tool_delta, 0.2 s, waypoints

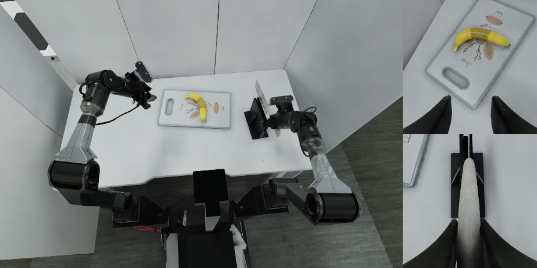R 273 753 440, -9 86 50, 98 0 17, 17. L -198 643 496, 39 82 43, 52 19 -83, 36. Camera 942, -2 89 45, 100 2 0

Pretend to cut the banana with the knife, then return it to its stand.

R492498513501499500483 L500500500500500500501
